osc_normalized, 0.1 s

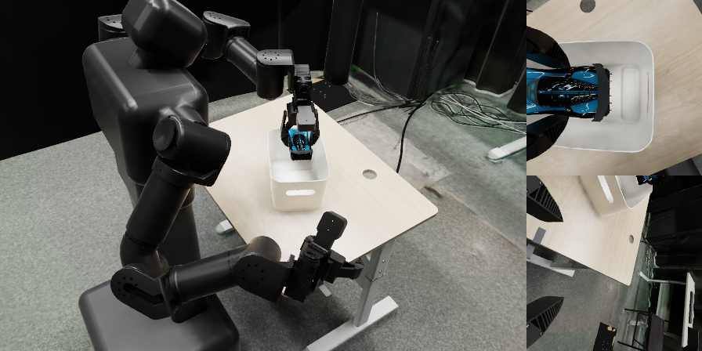R 268 -436 199, 75 33 -57, 39 -92 -2, 94. L 422 -37 182, 3 2 -100, -87 48 -2, 66. Camera -238 -900 1099, 37 61 -70, 85 -52 0

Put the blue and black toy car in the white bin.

[0.000, 0.000, 0.000, 0.000, 0.000, 0.000, -1.00, -0.002, -0.009, -0.131, -0.003, -0.004, -0.002, 0.47]
